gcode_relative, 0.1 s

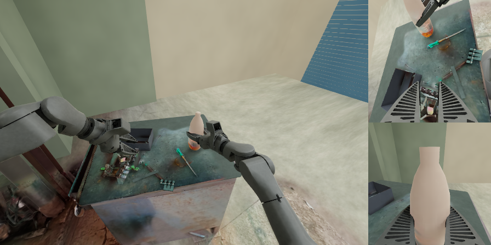R 674 -38 113, 83 43 -35, 46 -89 0, 79. L 521 241 149, 47 -33 -82, -88 -24 -41, 44. Base. Camera 54 24 622, 81 0 -59, 0 -100 0

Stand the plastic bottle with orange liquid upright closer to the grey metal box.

T1 G91 G1 X0.0 Y0.0 Z0.0 A0.0 B0.0 C0.0 S70.3
T2 G91 G1 X0.0 Y0.0 Z0.0 A0.0 B0.0 C0.0 S44.8
